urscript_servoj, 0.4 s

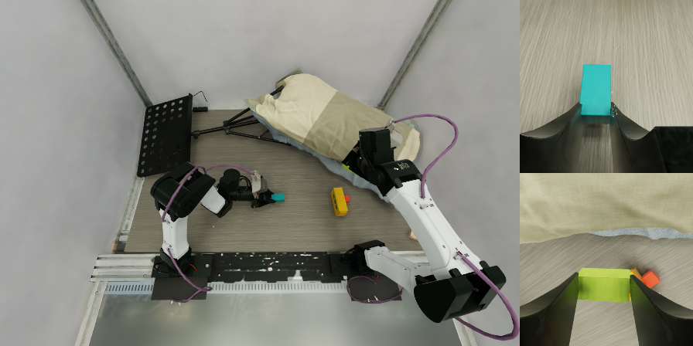R joints 12 61 58 -44 22 43, 289 -284 207, 70 -22 -68, -52 -81 -27, 51. L joints -35 115 31 66 50 15, 245 -18 31, 6 -98 -20, -100 -6 0, 26. Camera -110 13 854, 49 2 -87, -1 -100 -3
servoj([0.2144, 1.0654, 1.0161, -0.7634, 0.3850, 0.7469]) # right
rq_move(106) # right
servoj([-0.6125, 2.0013, 0.5387, 1.1482, 0.8806, 0.2581]) # left
rq_move(179) # left

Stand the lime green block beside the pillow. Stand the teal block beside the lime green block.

servoj([0.2766, 1.1392, 1.0170, -0.7595, 0.0393, 0.1448]) # right
rq_move(227) # right
servoj([-0.6177, 2.0785, 0.5677, 1.1586, 0.9152, 0.2693]) # left
rq_move(255) # left
